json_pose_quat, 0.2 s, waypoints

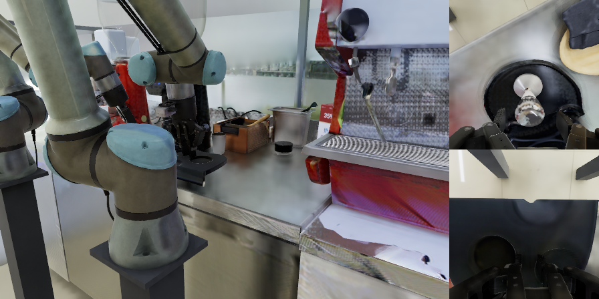R 313 -147 90, 12 -1 -99, -1 100 -1, 23. L 363 164 106, 36 -17 -92, 44 90 0, 70. Camera -353 -775 370, 77 57 -28, 60 -80 0
{"right": {"position": [0.313, -0.147, 0.090], "rotation": [0.062, -0.008, 0.998, -0.005], "gripper": 0.023}, "left": {"position": [0.363, 0.164, 0.106], "rotation": [0.197, 0.220, 0.954, -0.045], "gripper": 0.070}}

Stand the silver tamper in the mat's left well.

{"right": {"position": [0.316, -0.147, 0.034], "rotation": [0.061, -0.009, 0.998, -0.005], "gripper": 0.000}, "left": {"position": [0.369, 0.161, 0.088], "rotation": [0.197, 0.219, 0.955, -0.046]}}
